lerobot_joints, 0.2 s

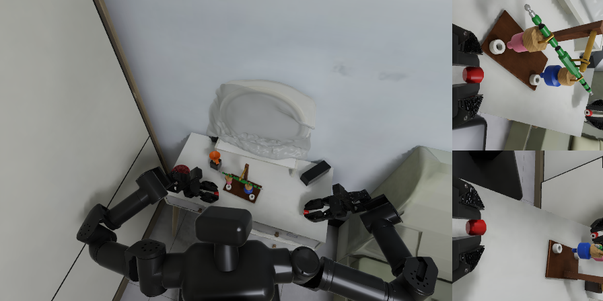R joints 85 -67 -72 -113 -46 -2 74, 267 -361 58, 8 77 -63, 98 -17 -10, 21. L joints -48 59 -45 -130 48 51 -42, 371 45 62, 4 -76 -65, -100 -7 2, 21. Camera -157 -5 1175, 57 0 -82, -3 -100 -2
{"right_j1.pos": 85.1, "right_j2.pos": -67.1, "right_j3.pos": -72.1, "right_j4.pos": -112.7, "right_j5.pos": -46.2, "right_j6.pos": -2.2, "right_j7.pos": 74.4, "right_grip.pos": 26, "left_j1.pos": -48.1, "left_j2.pos": 59.1, "left_j3.pos": -45.2, "left_j4.pos": -130.2, "left_j5.pos": 48.1, "left_j6.pos": 50.8, "left_j7.pos": -42.5, "left_grip.pos": 26}

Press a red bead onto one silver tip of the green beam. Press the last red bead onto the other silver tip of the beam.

{"right_j1.pos": 85.0, "right_j2.pos": -67.9, "right_j3.pos": -74.9, "right_j4.pos": -116.6, "right_j5.pos": -48.8, "right_j6.pos": 5.5, "right_j7.pos": 72.9, "right_grip.pos": 0, "left_j1.pos": -52.2, "left_j2.pos": 57.5, "left_j3.pos": -46.6, "left_j4.pos": -126.4, "left_j5.pos": 45.0, "left_j6.pos": 49.1, "left_j7.pos": -49.1, "left_grip.pos": 0}
